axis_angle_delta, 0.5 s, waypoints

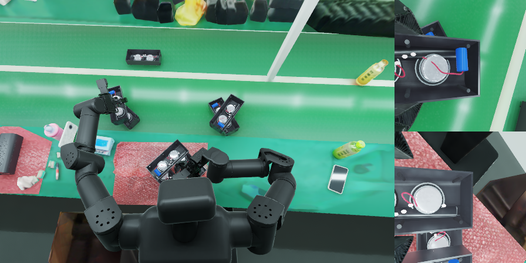R 201 45 107, -28 32 -91, 72 69 2, 108. L 651 443 96, 48 15 -87, 30 -95 0, 92. Camera 51 -47 1244, 34 2 -94, 0 -100 -2

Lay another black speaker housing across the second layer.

right position: -0.1 -0.1 5.5; rotation: -0.81 0.44 -0.39 0.1; gripper: 10.8
left position: -0.9 -0.8 5.5; rotation: -0.19 -0.98 -0.04 0.1; gripper: 5.1
